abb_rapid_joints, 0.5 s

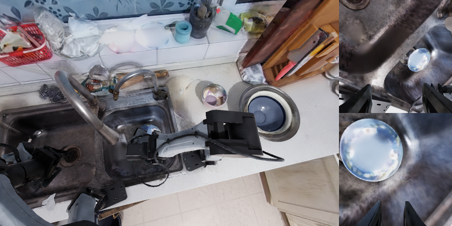R joints 69 90 37 -36 27 23, 148 -54 174, 43 -15 -89, 63 -66 41, 27. L joints 38 65 54 -80 21 -1, 161 279 316, 21 -29 -93, 59 -72 36, 59. Camera -1 -2 907, 31 -20 -93, -37 -93 7
T_ROB_R: MoveAbsJ [69.3,90.2,36.7,-35.8,27.0,22.9], vmax, fine, tool0;
T_ROB_R: g_MoveTo 27.4;
T_ROB_L: MoveAbsJ [37.8,64.8,53.9,-79.7,21.1,-1.4], vmax, fine, tool0;
T_ROB_L: g_MoveTo 59.2;

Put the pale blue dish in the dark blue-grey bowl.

T_ROB_R: MoveAbsJ [75.4,121.9,50.3,-32.7,25.7,28.2], vmax, fine, tool0;
T_ROB_R: g_MoveTo 28.5;
T_ROB_L: g_MoveTo 59.9;
